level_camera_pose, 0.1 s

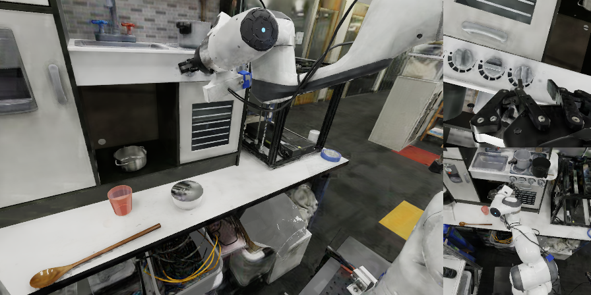R -85 108 702, -44 34 83, -81 25 -53, 47. Camera 585, 4 48 88, 100 -8 0
R479527426456534583419525447047

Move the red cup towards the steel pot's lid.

R478538417457534584434551445088
